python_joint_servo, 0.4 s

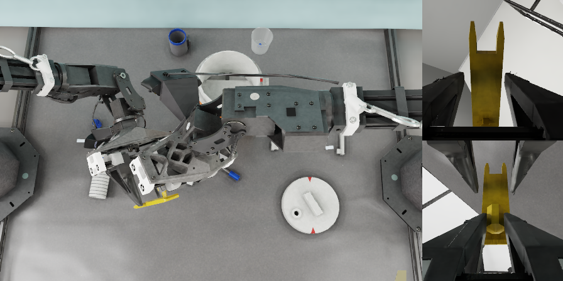R joints 3 16 -9 17 57 57, -48 61 230, -26 47 -85, 38 -75 -53, 13. L joints 24 10 35 -79 84 -77, -61 97 172, -92 -32 -21, 39 -76 -52, 34. Camera -145 -12 810, 28 1 -96, 2 -100 0
right.servo_j([0.049, 0.287, -0.153, 0.291, 0.990, 0.987])
right.gripper.move(0.013)
left.servo_j([0.412, 0.179, 0.604, -1.373, 1.471, -1.342])
left.gripper.move(0.034)

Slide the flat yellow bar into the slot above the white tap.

right.servo_j([0.049, 0.286, -0.153, 0.291, 0.992, 0.985])
right.gripper.move(0.000)
left.servo_j([0.504, 0.169, 0.588, -1.309, 1.541, -1.358])
left.gripper.move(0.033)
